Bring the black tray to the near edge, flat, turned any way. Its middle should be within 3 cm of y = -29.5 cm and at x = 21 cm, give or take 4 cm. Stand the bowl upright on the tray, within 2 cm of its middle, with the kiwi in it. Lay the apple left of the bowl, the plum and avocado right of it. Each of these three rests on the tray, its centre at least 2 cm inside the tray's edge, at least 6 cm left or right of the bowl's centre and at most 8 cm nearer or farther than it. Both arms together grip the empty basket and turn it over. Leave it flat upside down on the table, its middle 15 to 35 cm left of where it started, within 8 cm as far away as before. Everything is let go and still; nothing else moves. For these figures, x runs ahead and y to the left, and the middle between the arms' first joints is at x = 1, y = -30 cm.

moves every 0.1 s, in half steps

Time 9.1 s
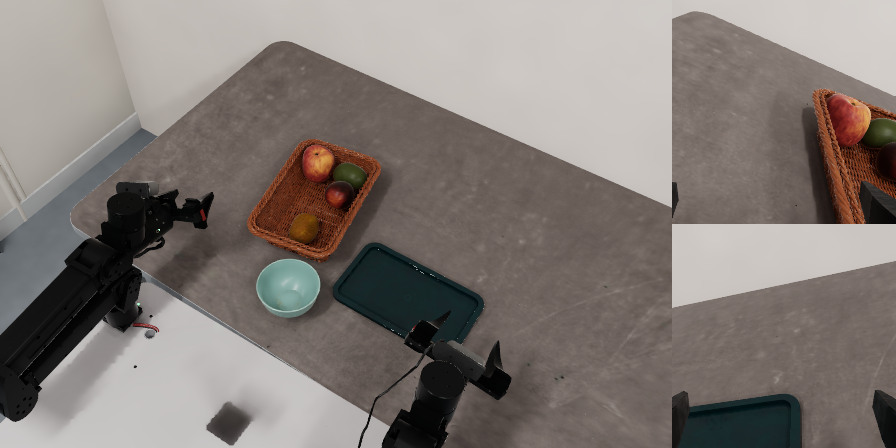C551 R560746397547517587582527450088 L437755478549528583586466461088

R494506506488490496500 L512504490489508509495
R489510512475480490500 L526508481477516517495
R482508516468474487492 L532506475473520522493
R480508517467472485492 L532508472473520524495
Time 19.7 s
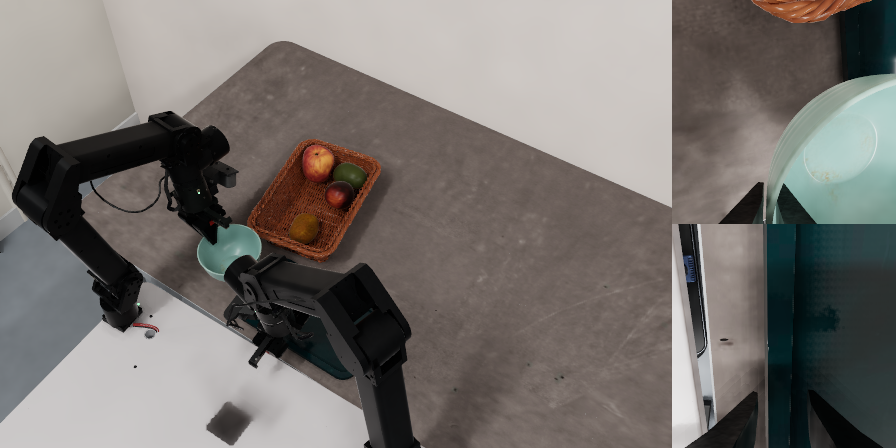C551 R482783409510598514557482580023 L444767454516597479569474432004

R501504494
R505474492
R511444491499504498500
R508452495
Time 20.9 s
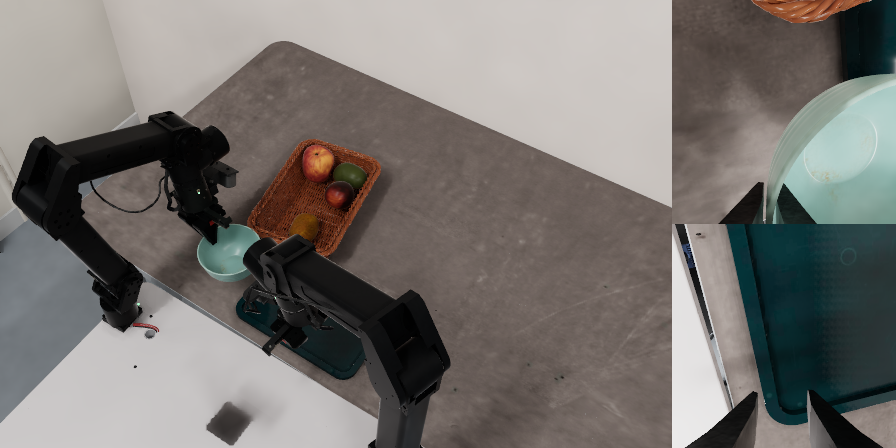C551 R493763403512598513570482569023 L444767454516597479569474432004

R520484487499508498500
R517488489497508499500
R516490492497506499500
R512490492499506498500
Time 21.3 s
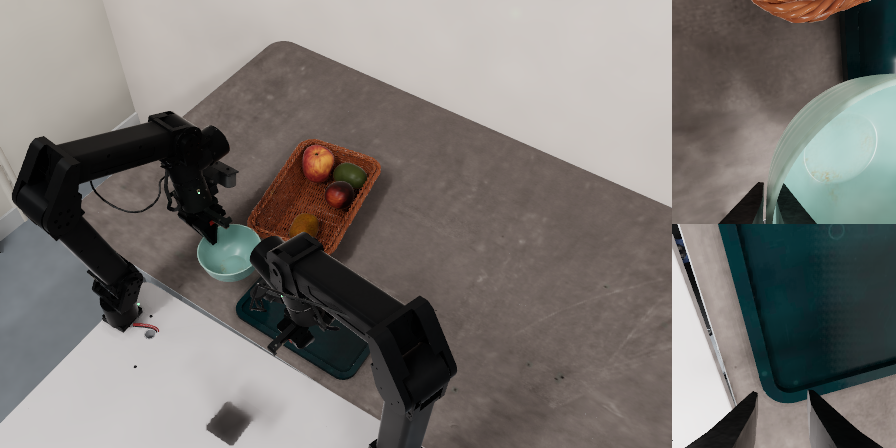C551 R496761401514598511573482566023 L444767454516597479569474432004

R509488492500506500500
R512488492
R510490496
R505496497
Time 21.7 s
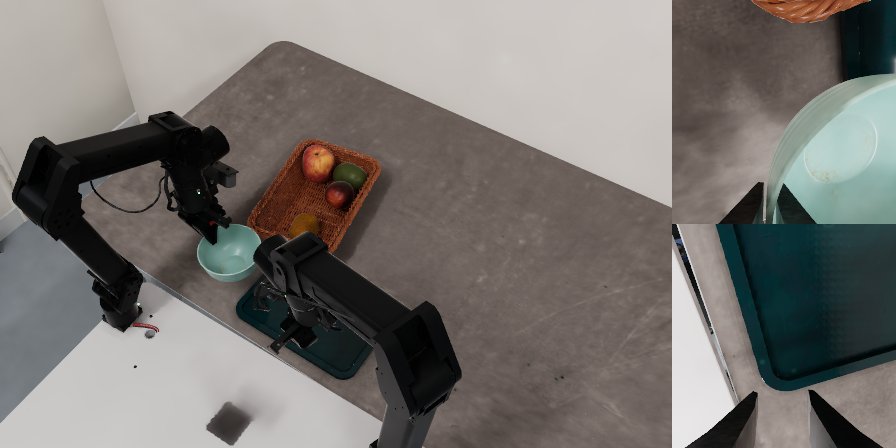C551 R498759400514598511574482565023 L444767454516597479569474432004

hold
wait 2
R525498503504510502500 L511500495
R546496506508518505500 L522502491
R559496507508522505500 L536502486
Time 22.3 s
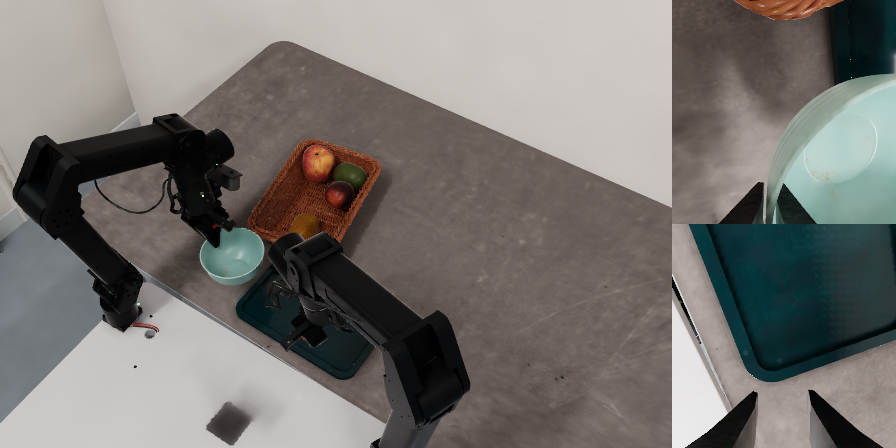C551 R502759400513598513578482560023 L446767452515597479568474432004

R558498508509520504500 L547502484
R558500508510520505506 L553504483
R557498511510520505506 L553504483
R557498511510518505506 L553504483
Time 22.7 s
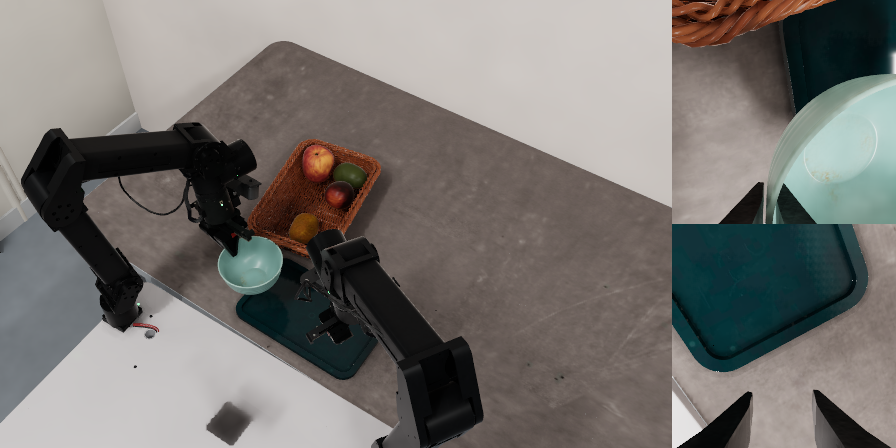C551 R515758402512598517588481544028 L456768447515596478568474431004

R556500510509518506500 L554504485
R555498508509518506500 L554506485
R553498509510518508500 L554506485
R554498511512518507505 L554504485
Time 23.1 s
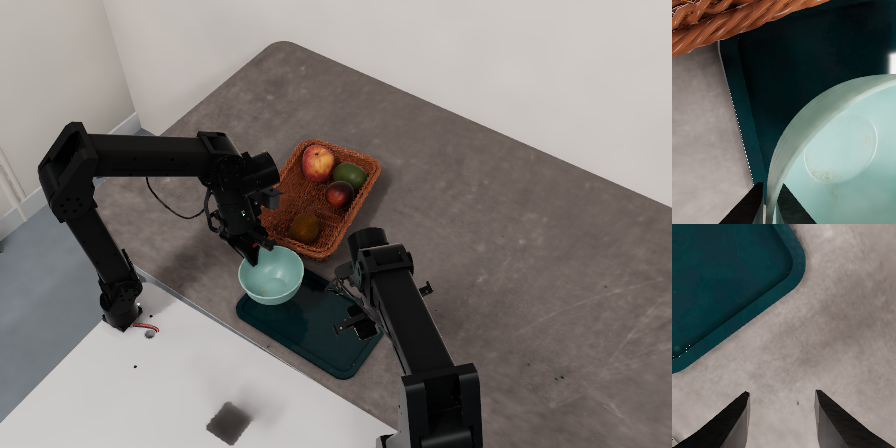C551 R526758403512597521593481531030 L464769442514596477568474432004

R554498511512518507505 L555504486
R552498512512516507505 L555506486
R552498512510516508500 L555506486
R552498512510516508500 L555508486
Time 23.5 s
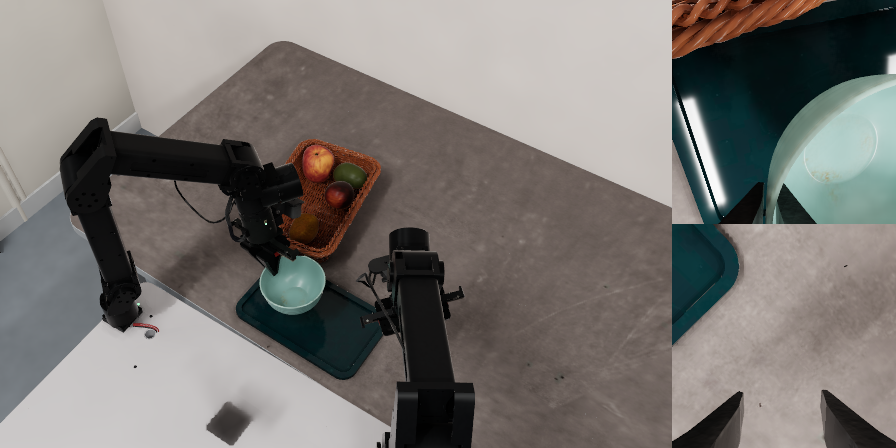C551 R538757405512596526597484515036 L476770437514596477568474432004

R554498511512518507500 L554512487
R554498513512518507506 L544522491
R554498513512518507506 L535530495
R554498513512516507505 L523534502
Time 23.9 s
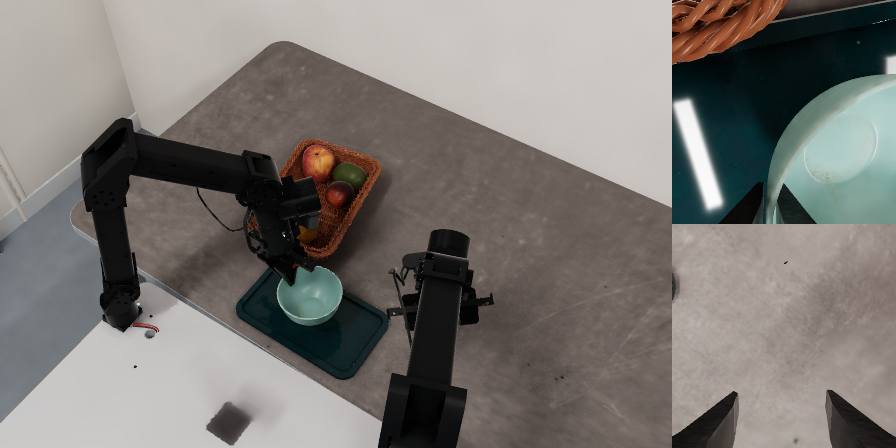C551 R550757406513595529599487500041 L483774434514596477569474432004

R555496515513516506500 L513536506
R556494517513516506500 L507526507
R557492518513518506500 L507516507
R556492517513518506505 L507508507505498497522
